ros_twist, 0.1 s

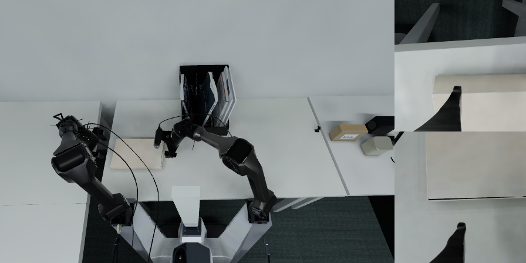R 280 106 79, 4 37 -93, 100 -5 2, 78. L 284 423 83, -1 -21 -98, 100 -3 0, 83. Camera -157 -16 976, 51 -2 -86, -2 -100 1

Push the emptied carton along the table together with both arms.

right_twist: {linear: {x: 0.000, y: 0.000, z: 0.000}, angular: {x: 0.00, y: 0.00, z: 0.00}}
right_gripper: {position: 0.078}
left_twist: {linear: {x: 0.000, y: 0.000, z: 0.000}, angular: {x: -0.01, y: 0.02, z: 0.01}}
left_gripper: {position: 0.082}
